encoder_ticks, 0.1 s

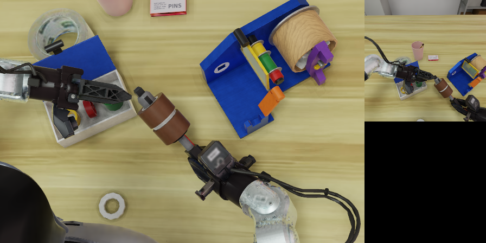R joints 21 -32 8 -22 12 15 40, 202 -99 56, 55 68 -48, -75 66 7, 20. L joints -56 51 -57 19 72 -57 23, 275 18 134, 1 -89 -47, -32 -45 84, 67. Camera 1 -204 877, 30 15 -94, 6 -99 -14
2285,1679,2141,1802,2188,2221,2501,20,1408,2623,1403,2267,2867,1404,2311,67

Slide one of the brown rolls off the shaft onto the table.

2285,1679,2141,1802,2188,2221,2501,0,1370,2592,1388,2321,2850,1344,2305,68
